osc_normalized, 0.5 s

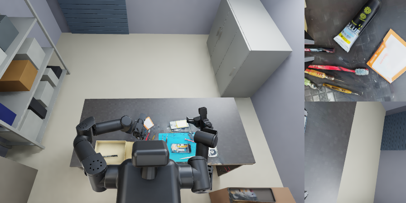R 464 -323 219, 79 23 -57, 29 -96 1, 107. L 341 72 82, 1 -1 -100, -23 -97 0, 21. Camera -127 -1 1329, 54 -1 -84, 0 -100 2

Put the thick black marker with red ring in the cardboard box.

[0.000, 0.000, 0.000, 0.000, 0.000, 0.000, -1.00, 0.035, 0.003, -0.322, 0.003, 0.004, -0.016, 0.61]
